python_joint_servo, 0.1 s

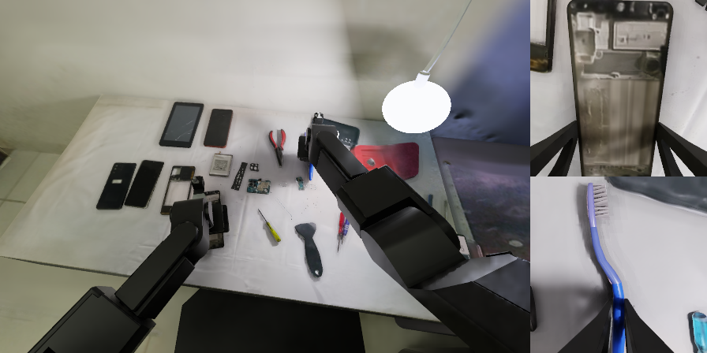R joints -33 0 28 -45 -21 -26 57, 652 -126 25, 29 -5 -96, -11 -99 2, 11. L joints 0 -16 -32 95 17 42 -74, 423 173 33, 20 3 -98, 17 -99 0, 73. Torso joints 122. Base. Camera 218 23 644, 50 0 -86, 1 -100 1
right.servo_j([-0.583, -0.005, 0.486, -0.782, -0.368, -0.452, 1.001])
right.gripper.move(0.011)
left.servo_j([0.007, -0.275, -0.565, 1.652, 0.296, 0.731, -1.283])
left.gripper.move(0.073)
torso.move(0.122)
base.move(0.000, 0.000, 0.000)

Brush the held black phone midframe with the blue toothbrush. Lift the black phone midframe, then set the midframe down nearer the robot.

right.servo_j([-0.588, -0.009, 0.486, -0.760, -0.372, -0.445, 0.982])
right.gripper.move(0.000)
left.servo_j([0.007, -0.275, -0.565, 1.641, 0.301, 0.728, -1.270])
left.gripper.move(0.062)
base.move(0.000, 0.000, -0.001)
